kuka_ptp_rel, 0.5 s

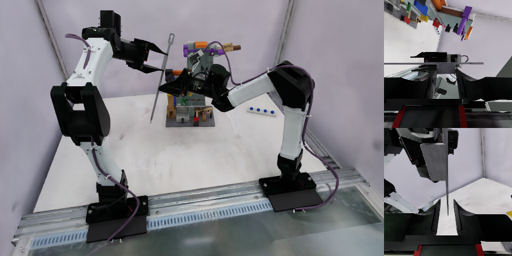R joints 43 99 57 58 -29 32, 299 107 299, 28 93 24, 90 -17 -39, 33. L joints -10 84 99 -53 43 -67, 317 108 389, 45 -77 -46, 32 -34 89, 49. Camera -472 137 727, 76 -14 -63, -17 -98 0

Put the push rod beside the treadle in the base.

R: PTP_REL {A1 0.96, A2 1.62, A3 2.10, A4 -0.59, A5 0.89, A6 -0.30}
R: GRIP(32.6)
L: GRIP(7.2)
